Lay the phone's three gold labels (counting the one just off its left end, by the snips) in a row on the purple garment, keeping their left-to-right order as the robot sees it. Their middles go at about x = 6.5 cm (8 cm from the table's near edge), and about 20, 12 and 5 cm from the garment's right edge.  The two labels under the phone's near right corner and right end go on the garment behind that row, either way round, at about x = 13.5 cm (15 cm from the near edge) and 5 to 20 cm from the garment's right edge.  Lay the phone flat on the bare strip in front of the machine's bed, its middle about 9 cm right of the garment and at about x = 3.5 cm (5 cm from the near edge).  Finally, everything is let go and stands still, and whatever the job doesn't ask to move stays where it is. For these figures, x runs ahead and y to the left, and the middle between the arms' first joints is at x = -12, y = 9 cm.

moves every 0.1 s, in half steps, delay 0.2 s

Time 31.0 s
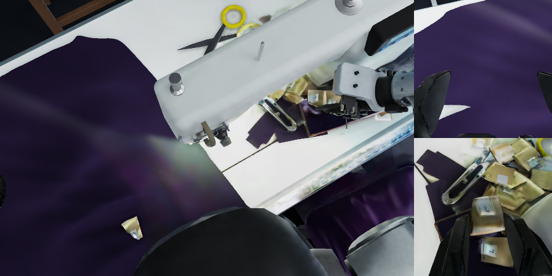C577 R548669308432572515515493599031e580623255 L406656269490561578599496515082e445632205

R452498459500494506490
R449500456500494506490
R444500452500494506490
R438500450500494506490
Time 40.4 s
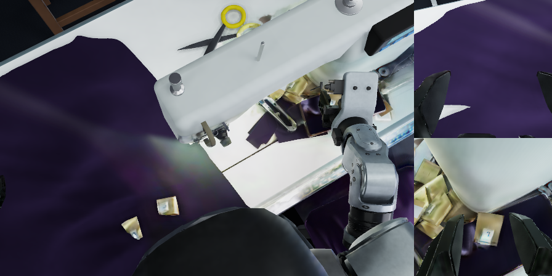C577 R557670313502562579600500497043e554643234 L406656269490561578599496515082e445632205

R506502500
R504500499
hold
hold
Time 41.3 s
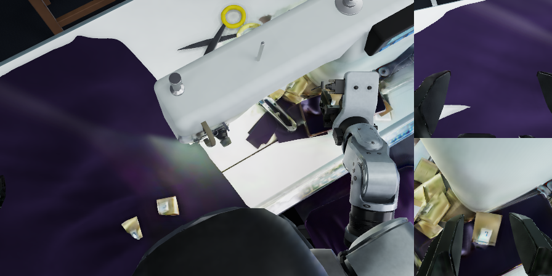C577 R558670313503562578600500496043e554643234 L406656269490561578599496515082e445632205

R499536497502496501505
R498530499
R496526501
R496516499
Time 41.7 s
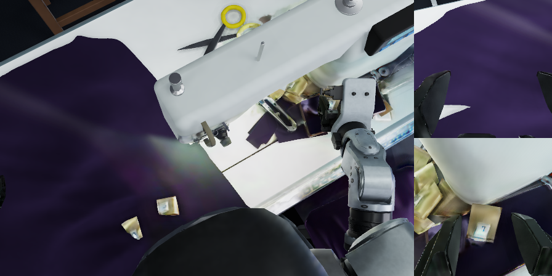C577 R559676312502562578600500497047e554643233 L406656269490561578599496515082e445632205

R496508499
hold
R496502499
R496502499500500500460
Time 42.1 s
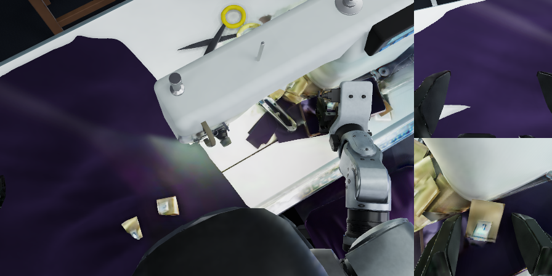C577 R559678312502562579600500497047e554643232 L406656269490561578599496515082e445632205

R496502499500500500460
R498500499498500499468
R498500499497500501471
R498500499497500501472
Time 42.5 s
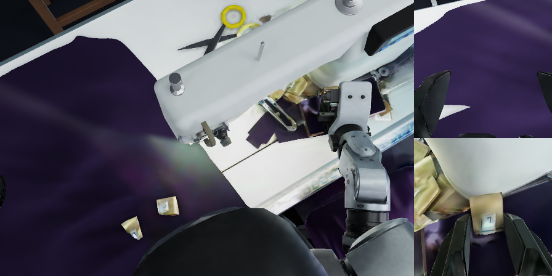C577 R558678312502562579600500497029e554643232 L406656269490561578599496515082e445632205

R500500500500500500472
R500482500
R499464502
R501448503
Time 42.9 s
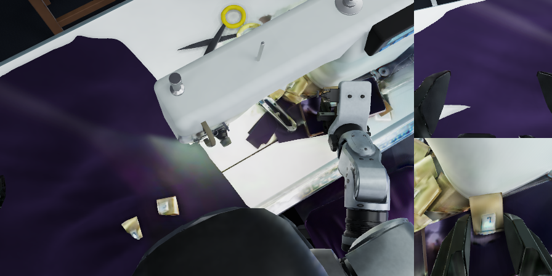C577 R558678312502562578600500497029e554643233 L406656269490561578599496515082e445632205

R501444503
R500462500
R499480502
R501492503
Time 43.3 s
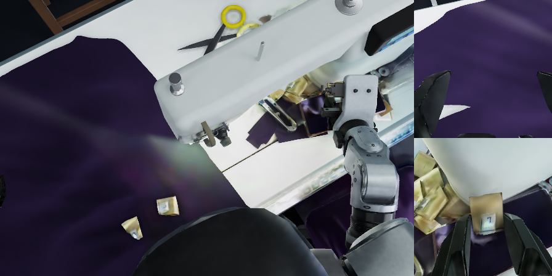C577 R558671312502563578600500498029e555643234 L406656269490561578599496515082e445632205

R501494503
R501492504
R501494504
R501496504
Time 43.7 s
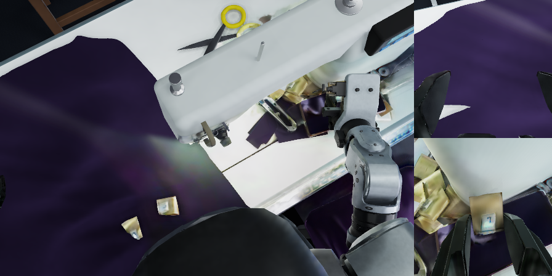C577 R558670312502563578600500498029e555643234 L406656269490561578599496515082e445632205

R501496503
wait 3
R480498483500484500490
R459498463502468501490
R442498453502458501490
R432494457503454503490
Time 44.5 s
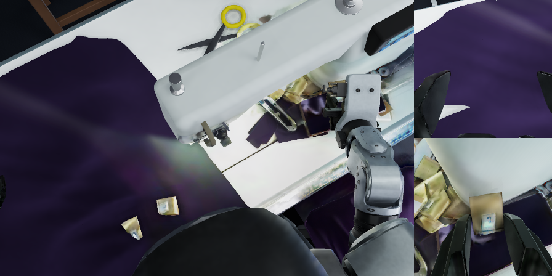C577 R557670309497563578600499505029e557642231 L406656269490561578599496515082e445632205

R430494462505454504490
R431496460503454503490
R431498460504456501490
R432498458504456501490
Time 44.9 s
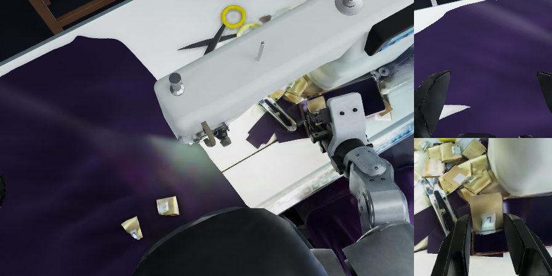C577 R545669301475561575595501532029e562638224 L406656269490561578599496515082e445632205

R434500457501456503490
R434500457501456503490
R435500455502456501490
R435502455502456501490
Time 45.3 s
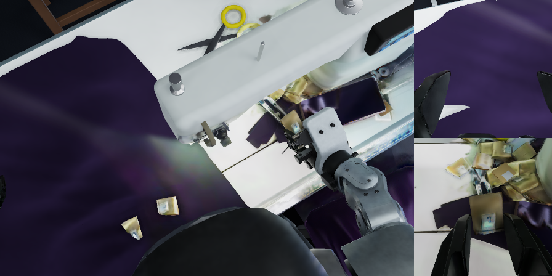C577 R534669294455560566583501556029e566634221 L406656269490561578599496515082e445632205

R435502453499456502490
R437502454499456502490
R440506453499456502490
R437506454499456502490
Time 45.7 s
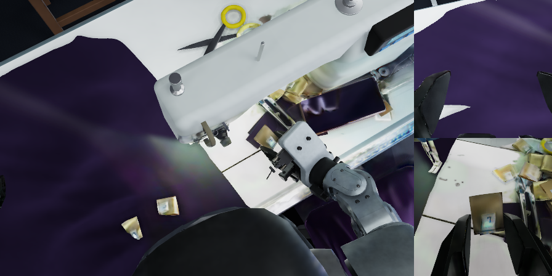C577 R524668288440558554567500574029e570633222 L406656269490561578599496515082e445632205

R437508454497458501490
R438508452498458499490
R440510453498458499490
R440512453498456499490
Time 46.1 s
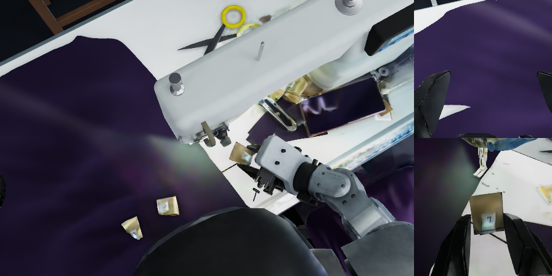C577 R512668281426557537545500589029e572633227 L406656269490561578599496515082e445632205

R442514453497458501490
R449516456496462499490
R463514465496472499490
R473522472496480499490
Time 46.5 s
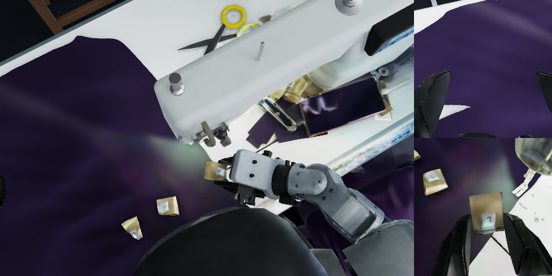C577 R501669274419556517520499598029e571635234 L406656269490561578599496515082e445632205

R482528479496484499490
R482526484498486499490
R486522485498488499490
R491516489498494499490
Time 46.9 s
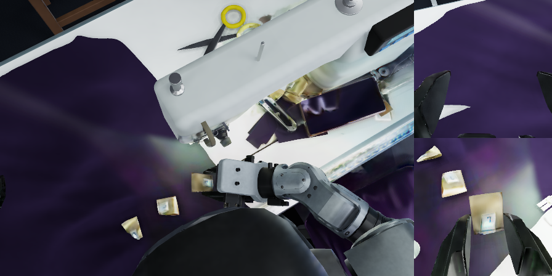C577 R496672270417556505506500600029e570637239 L406656269490561578599496515082e445632205

R494514492
R497516497
R497518497
R496518499
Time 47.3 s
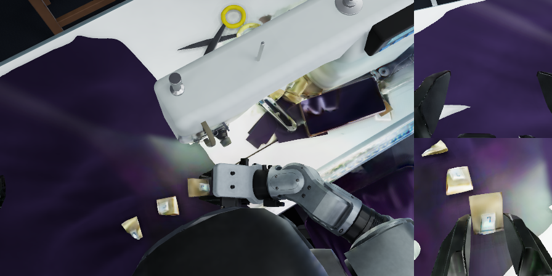C577 R495674268417556502503500600029e569638240 L406656269490561578599496515082e445632205

R497516497
R499510497500500500514
R499504497500500500513
R499502497500500500511
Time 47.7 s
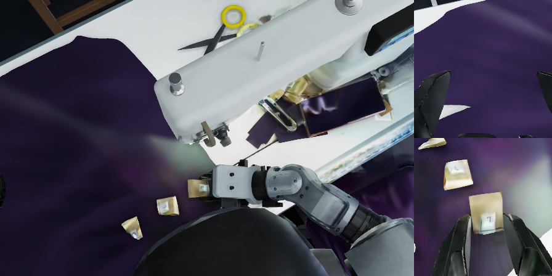C577 R495677268417556502503500600029e568638240 L406656269490561578599496515082e445632205

hold
R499502497
R499502497
hold
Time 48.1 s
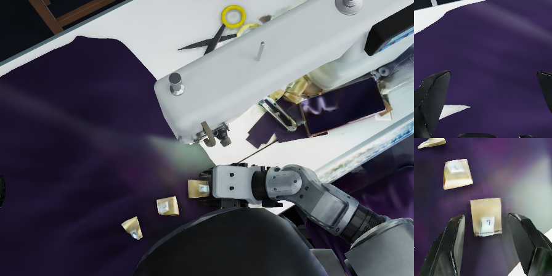C577 R495677268417556502503500600041e568638240 L406656269490561578599496516082e445632205

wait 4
R502484501499500497500
R506466502
R518458508501496492500
R532462513501494485500
R548472520501492477507
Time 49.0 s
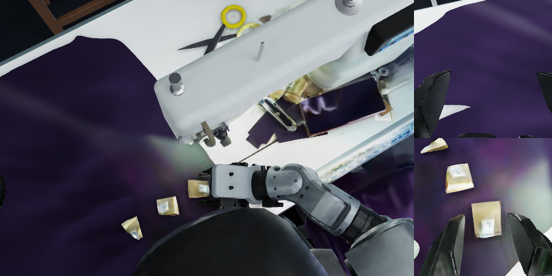C577 R496674269418558502502500600041e569637240 L406656269490561578599496516082e445632205

R557478525503492472507
R567486535503490465509
R570488542504490463506
R550492533502494475500
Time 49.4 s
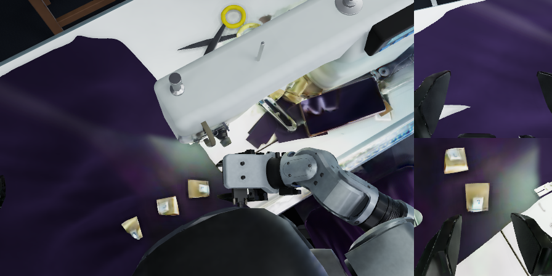C577 R504670272428570498497499600048e573634245 L406656269490561578599496516082e445632205

R550494533504494476506
R556496542506492470506
R548496539506494475500
R550498540504496474506
